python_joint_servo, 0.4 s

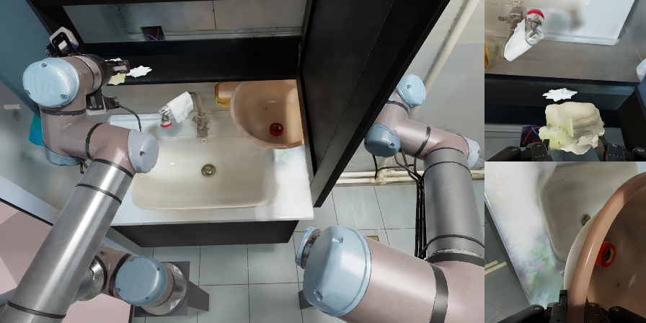R joints 64 -107 126 -114 -53 -2, 458 -203 249, 34 50 -80, 25 77 59, 16. L joints 73 -118 117 -140 -73 -13, 498 375 465, 79 7 -60, -9 100 0, 50. Camera -98 32 1008, 48 1 -88, -2 -100 -2
right.servo_j([1.118, -1.876, 2.198, -1.992, -0.928, -0.041])
right.gripper.move(0.016)
left.servo_j([1.274, -2.052, 2.045, -2.439, -1.268, -0.228])
left.gripper.move(0.050)

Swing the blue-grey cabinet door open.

right.gripper.move(0.000)
left.servo_j([1.434, -1.696, 2.043, -2.841, -1.313, -0.178])
left.gripper.move(0.010)
